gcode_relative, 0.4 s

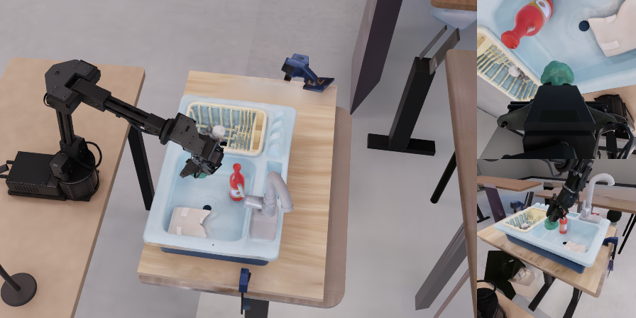R 287 -24 114, -24 46 -85, -60 -76 -24, 12. Camera 446 -691 1029, -7 59 -80, 99 11 0

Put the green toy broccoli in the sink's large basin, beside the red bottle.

G91 G1 X-2.1 Y3.0 Z-30.4 A0.0 B0.0 C0.0 S0.0
